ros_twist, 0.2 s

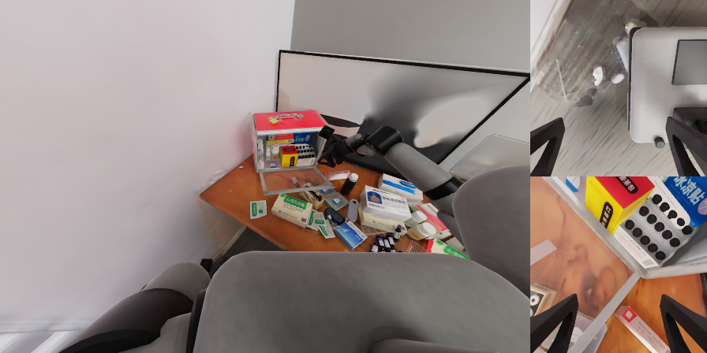R 578 -193 171, 52 37 -77, 77 -60 24, 72. L 140 290 -187, 9 0 -100, 0 -100 0, 89. Base. Camera 66 61 569, 70 0 -72, 1 -100 1

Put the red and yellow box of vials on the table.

right_twist: {linear: {x: 0.020, y: 0.108, z: -0.020}, angular: {x: 0.41, y: -0.33, z: -0.69}}
right_gripper: {position: 0.077}
left_twist: {linear: {x: 0.000, y: 0.000, z: 0.000}, angular: {x: 0.00, y: 0.00, z: 0.00}}
left_gripper: {position: 0.089}
cmd_vel: {linear: {x: 0.000, y: 0.000}, angular: {z: 0.00}}
